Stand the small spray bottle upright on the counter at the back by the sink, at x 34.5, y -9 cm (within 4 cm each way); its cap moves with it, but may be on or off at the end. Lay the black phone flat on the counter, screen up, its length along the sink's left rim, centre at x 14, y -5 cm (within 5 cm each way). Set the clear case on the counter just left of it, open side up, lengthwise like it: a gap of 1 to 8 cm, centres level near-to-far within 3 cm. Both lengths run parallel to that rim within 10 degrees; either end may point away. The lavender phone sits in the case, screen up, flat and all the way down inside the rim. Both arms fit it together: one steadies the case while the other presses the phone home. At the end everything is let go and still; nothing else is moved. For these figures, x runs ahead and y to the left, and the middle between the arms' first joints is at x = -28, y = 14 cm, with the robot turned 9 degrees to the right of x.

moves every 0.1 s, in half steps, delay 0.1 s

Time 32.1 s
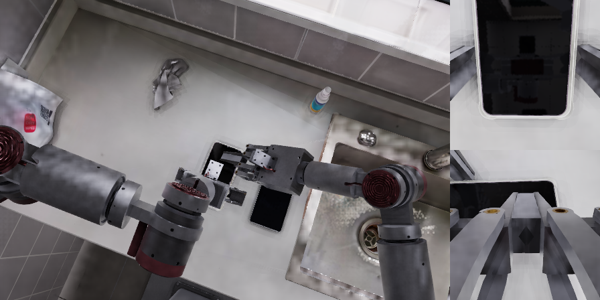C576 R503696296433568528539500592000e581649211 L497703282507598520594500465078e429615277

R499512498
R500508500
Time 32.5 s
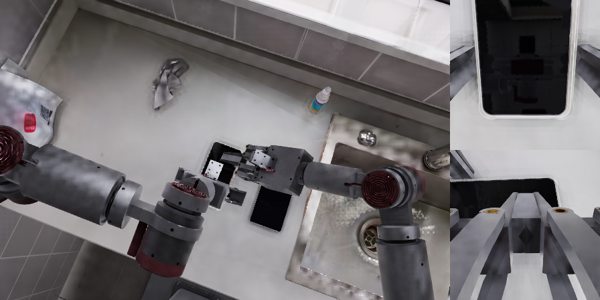C576 R503697296432568528539500592000e581649210 L497703282507598520594500465078e429615277

hold
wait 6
R502480499500500500514 L500500500500500500514
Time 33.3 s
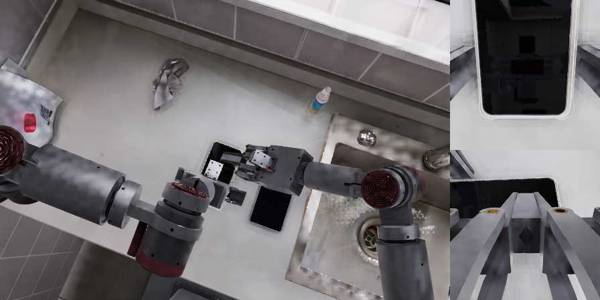C576 R503697296432568528539500592000e581649210 L497703282507598520594500465078e429615277

R504456499500500500506 L500500500500500500505
R531450497500500500527
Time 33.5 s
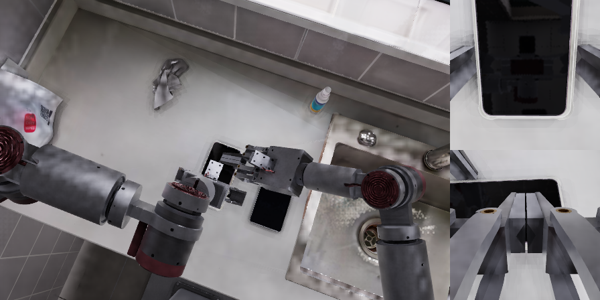C576 R502695294432568527538501592004e582649211 L497703282507598520594500465079e429615277

R556452497500500500521
R571462495502500499540 L498474501
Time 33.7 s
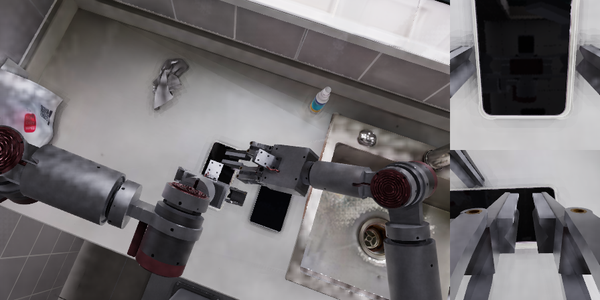C576 R506690294432568527538501592019e584648211 L497703282507598520594500465081e429615277

R577466495502500499535 L499450503e504462511
R571474495500502500540 L495436527e497454520
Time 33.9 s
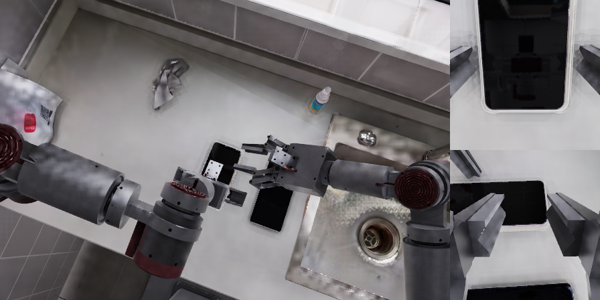C576 R513686293432568527538500593045e589647211 L497700281507598519594500465081e428613277

R561478497500502500529 L489432551
R533488498500500500517 L488444553
